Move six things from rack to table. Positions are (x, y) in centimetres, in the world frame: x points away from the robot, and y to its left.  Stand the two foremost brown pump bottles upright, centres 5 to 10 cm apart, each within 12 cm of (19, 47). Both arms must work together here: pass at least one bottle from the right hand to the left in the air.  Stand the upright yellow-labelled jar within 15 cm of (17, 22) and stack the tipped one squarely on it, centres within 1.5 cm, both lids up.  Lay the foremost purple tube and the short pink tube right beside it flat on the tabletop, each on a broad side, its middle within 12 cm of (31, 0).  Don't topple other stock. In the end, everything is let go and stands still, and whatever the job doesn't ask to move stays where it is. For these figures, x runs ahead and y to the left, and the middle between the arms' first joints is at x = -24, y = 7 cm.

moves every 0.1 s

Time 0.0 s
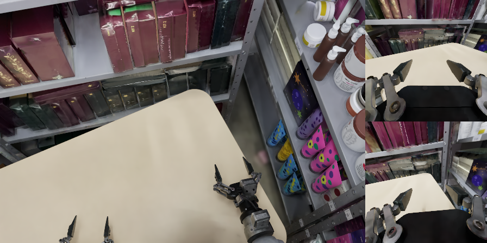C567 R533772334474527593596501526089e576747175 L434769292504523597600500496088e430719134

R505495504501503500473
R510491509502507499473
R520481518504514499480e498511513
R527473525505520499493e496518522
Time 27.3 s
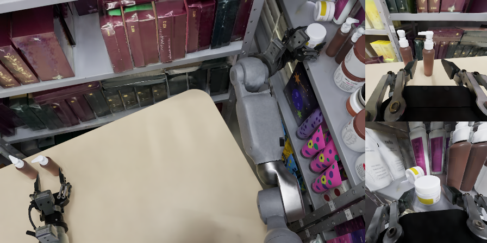C567 R605738425578521560561500421076e560740292 L397773324471526592595500530063e399744167

R503501503 L507492479
L505494486
L501497493
Re505498501 L500498497
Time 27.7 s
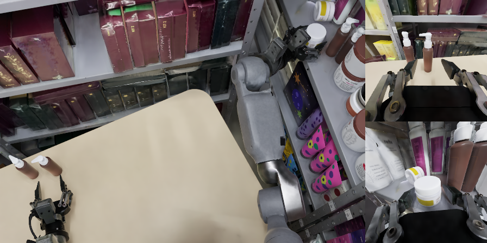C567 R605738426577521560561500421076e560740293 L399771319471526592595500530063e399740162

Re505498501 L499499499
R500498500
hold
hold
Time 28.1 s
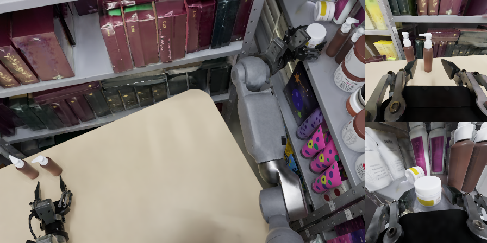C567 R605738426577521560561500421076e561739293 L399771319471526592595500530063e399740162

hold
R500500500500500501460
R500500500500500501460
R500500500500500500460
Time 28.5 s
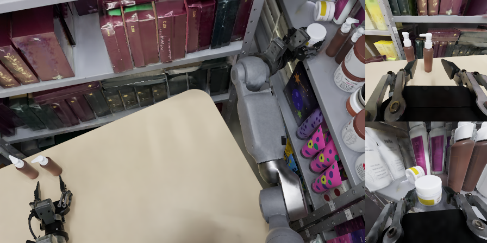C567 R605738426577521560561500421060e561739293 L399771319471526592595500530063e399740162

R501500500500500500460
R501500500500500500460
R501500500500500500460
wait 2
R500500500
R499499500
R496496497
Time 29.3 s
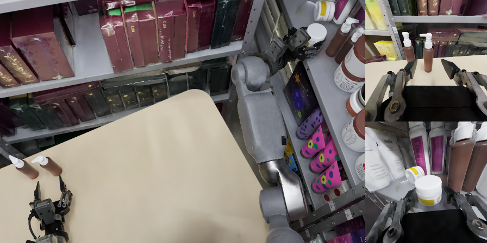C567 R605738426577521560561500421060e561740292 L399771319471526592595500530063e399740162

R493494495
R484493489501500499490
R477493484502500498490
R467494478502499497490
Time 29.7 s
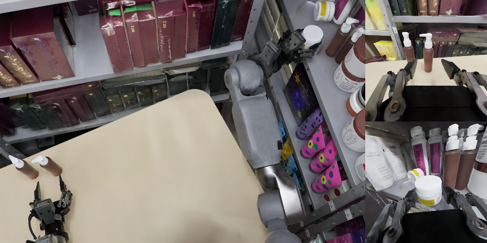C567 R599735421578518560561500420060e560743289 L399771319471526592595500530063e399740162

R463494474503499497490
R458498470503494497490
R456502467503489497490
R456508461503482497490
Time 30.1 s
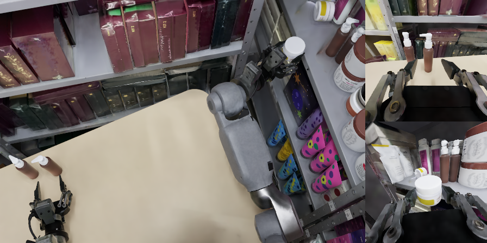C567 R583734409572513569569501428060e562752277 L399771319471526592595500530063e399740162

R456511457503477497490
R455516454502474498490
R451519454502472498490
R448521457501475498490
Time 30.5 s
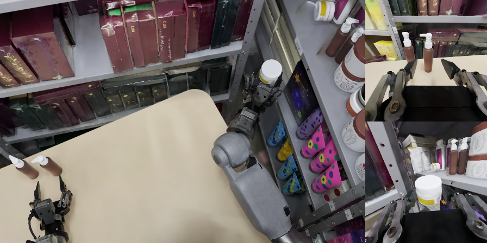C567 R564739393543508590590501457060e577760253 L399771319471526592595500530063e399740162

R446524460499478498490
R439525465497480500490
R438525467497483500490
R436525469497483500490
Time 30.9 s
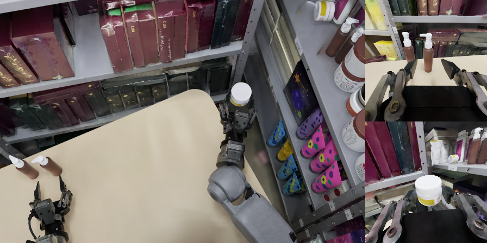C567 R540749379517511598599500483060e585760239 L399771319471526592595500530063e399740162

R436526469497483499490e499503478
R437525469497484499490e496504480
R436527468496484501490
R435525469497484501490
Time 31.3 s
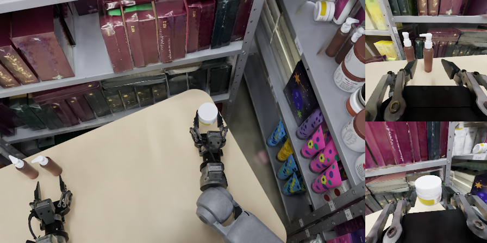C567 R514758368494514599600499506060e585761233 L399771319471526592595500530063e399740162

R436525469497484500490
R436526469497484500490
R436526470497484500490
R436526470497484500490e488506496
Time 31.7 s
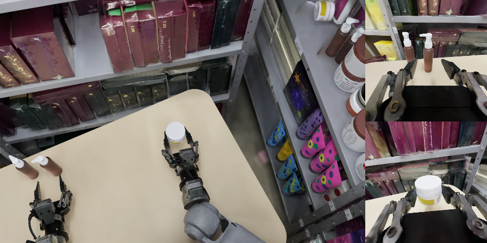C567 R489768356472518594596499529060e584762232 L399771319471526592595500530063e399740162

R437525471497484500490e486507498
R442526472497485500490
R445526473499486499490
R452524477500488500490
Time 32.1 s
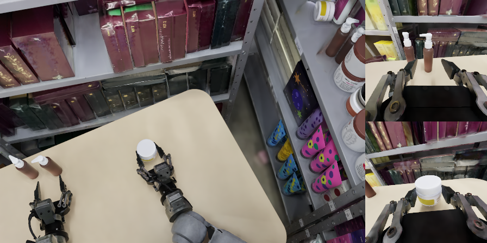C567 R466778345453520586588500548060e580764233 L399771319471526592595500530063e399740162

R457525480499489500490
R470523486500492499490
R478520490501494500490
R488516495500497500490
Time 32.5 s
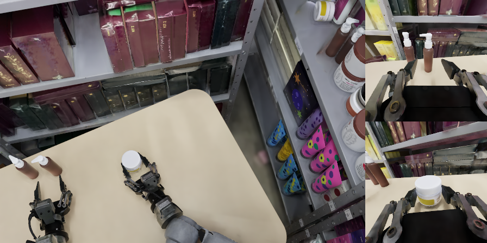C567 R455787339444521580582500557060e577765234 L399771319471526592595500530063e399740162

R494513498
R497507500
R498505500
R499502500
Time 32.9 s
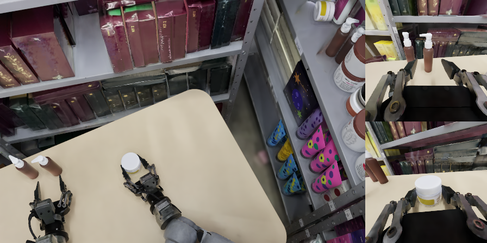C567 R454790339444521580582500557060e576765235 L399771319471526592595500530063e399740162

hold
R498499499
R498499499
R498499500
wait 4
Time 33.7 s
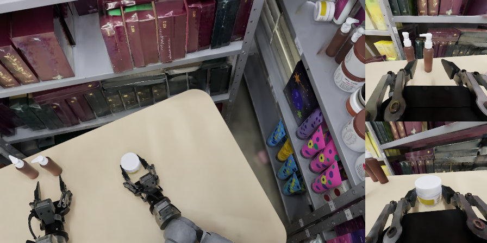C567 R454790339444521580582500557060e576765235 L399771319471526592595500530063e399740162

R500500500500500500528
R500500500500500500528
R500500500500500500525
R500500500500500500510
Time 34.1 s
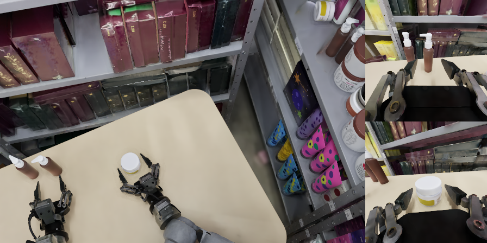C567 R454790339444521580582500557086e576765235 L399771319471526592595500530063e399740162

hold
hold
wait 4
R501495499
R502491498
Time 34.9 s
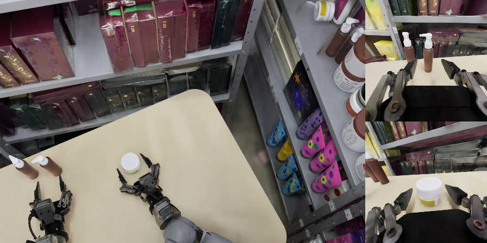C567 R453788339444521580582500557087e576765234 L399771319471526592595500530063e399740162

R505480496
R509474495
R520467499501505500500
R530465503501509501500
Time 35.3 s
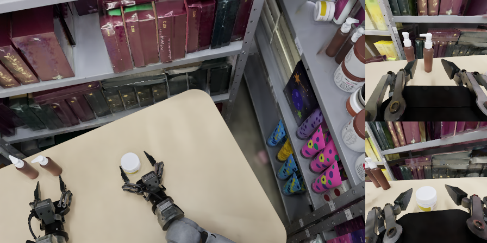C567 R459778338448520583584499554087e579764232 L399771319471526592595500530063e399740162

R544468509502514501500
R556473515502517501500
R565477518502520501500
R570478520502522501500e497501474
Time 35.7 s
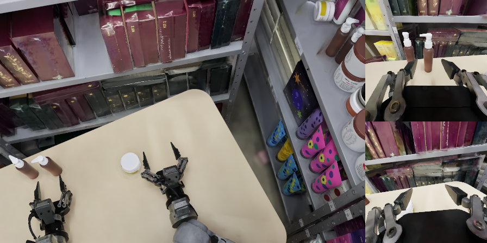C567 R482767345470517594595499531087e581763226 L399771319471526592595500530063e399740162

R569479522502522501500e491503476
R569479523502522502500
R567478528503521502500
R565478532502520502500
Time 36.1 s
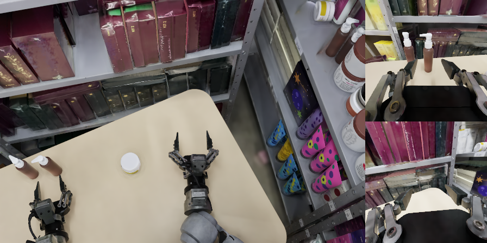C567 R509758355499513599600500501087e577765221 L399771319471526592595500530063e399740162

R564478536502519503500
R563476539502519503500
R563477540502519503500
R562476540503519504500
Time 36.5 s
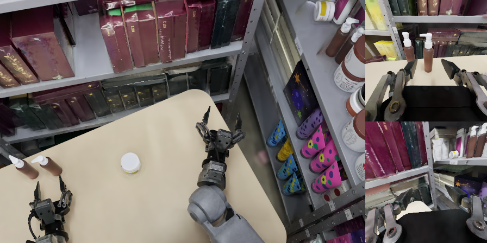C567 R533750370524511596597505475087e570767229 L399771319471526592595500530063e399740162

R563477540502519503500e489500541
R563477540502519503500e493497547
R563473542503518503500
R562476541503518503500
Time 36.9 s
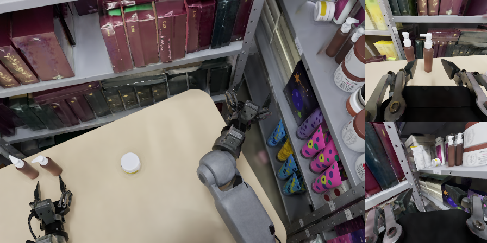C567 R558741385547510588587510452087e565766247 L399771319471526592595500530063e399740162

R560479543502517504500
R557482547502516506500e493482556
R553484552502514508500e496476560
R550485556502512508500
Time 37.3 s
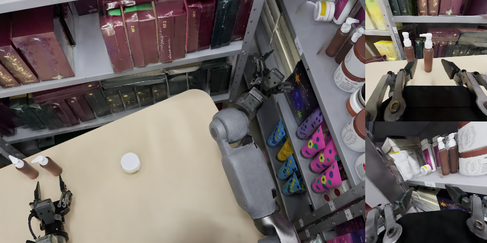C567 R579735405563513577574519436087e561758268 L399771319471526592595500530063e399740162

R548488559502510510500
R546492561502509511500
R541493555502508510500
R535494548501507509500e498455547
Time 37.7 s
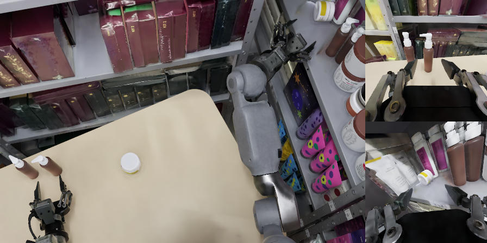C567 R596732427569520570563531429087e558745288 L399771318471526592595500530063e399740162

R524497534501505507500e502463534
R519495522501504504500
R509500510
R503500503
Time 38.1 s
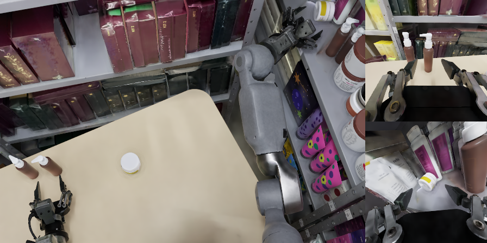C567 R602730435571523567558535427087e558735297 L399771318471526592595500530063e399740162

hold
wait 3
R504503503498499502500
R507504506496497503500
R515504512496496504500
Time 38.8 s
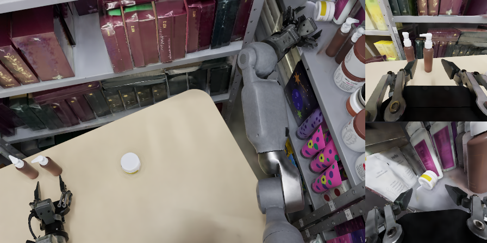C567 R602732437567528569560535427087e558733298 L399771318471526592595500530063e399740162

R521506516496496505500
R524508518497498504500
R524507519498499503500
R519508516
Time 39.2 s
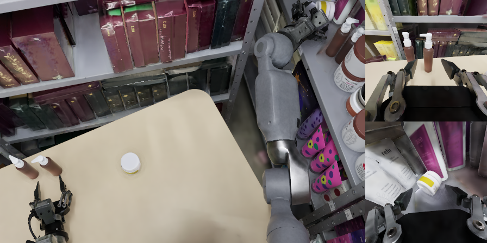C567 R610735445563534570561535429087e561726302 L399771318471526592595500530063e399740162

R517506512
R513506510
R511504508
R508502505
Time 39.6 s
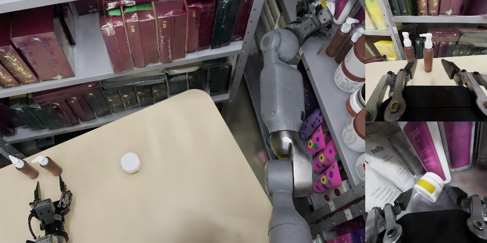C567 R614737449563534570560536428087e561720305 L399771318471526592595500530063e399740162

R506501503
R504500501
R503499500
R502498500
